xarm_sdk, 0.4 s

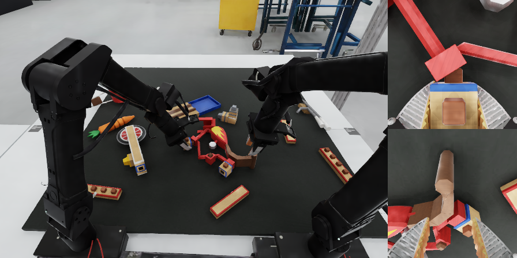R 250 -151 116, 7 20 -98, -100 -2 -8, 36. L 338 54 33, 15 -49 -86, -95 -30 0, 31. Camera -195 -3 566, 75 4 -66, 4 -100 -1
right.set_servo_cartesian([249.6, -150.6, 115.6, -175.6, 11.3, -88.3])
right.set_gripper_position(338)
left.set_servo_cartesian([338.1, 54.1, 33.4, 179.8, -30.6, -72.6])
left.set_gripper_position(290)

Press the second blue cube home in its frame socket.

right.set_servo_cartesian([255.9, -147.1, 84.6, -175.6, 11.3, -87.9])
right.set_gripper_position(329)
left.set_servo_cartesian([337.1, 55.1, 31.9, 179.4, -30.3, -72.4])
left.set_gripper_position(0)
